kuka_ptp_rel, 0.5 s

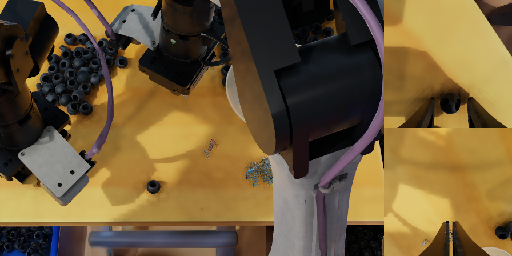R joints 21 107 72 -52 -4 -39, 316 -53 60, 2 9 -100, 87 -49 -3, 2. L joints -15 92 43 -43 4 114, 217 122 17, -5 -5 -100, -78 63 0, 30. Camera -150 -74 755, 50 0 -87, 0 -100 0

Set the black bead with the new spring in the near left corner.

R: PTP_REL {A1 -0.06, A2 -0.25, A3 -0.22, A4 -0.08, A5 -0.32, A6 0.11}
R: GRIP(0.0)
L: GRIP(29.8)
